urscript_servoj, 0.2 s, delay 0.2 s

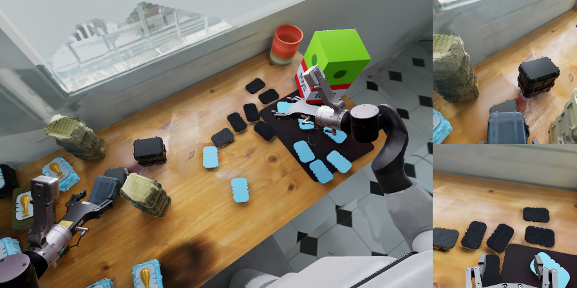R joints -11 31 17 -116 23 53 22, 465 -331 126, 79 22 -57, 25 -97 -2, 71. L joints 3 50 -5 -105 -27 44 -40, 468 295 114, 61 -46 -64, -61 -79 0, 70. Camera 181 80 772, 37 -21 -90, -48 -88 1
servoj([-0.1887, 0.5457, 0.2984, -2.0329, 0.4036, 0.9272, 0.3864]) # right
rq_move(0) # right
servoj([0.0521, 0.8778, -0.0845, -1.8243, -0.4644, 0.7655, -0.7013]) # left
rq_move(1) # left

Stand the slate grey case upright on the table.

servoj([-0.0184, 0.8371, 0.0028, -1.7624, -0.4337, 0.7406, -0.6779]) # left
rq_move(0) # left
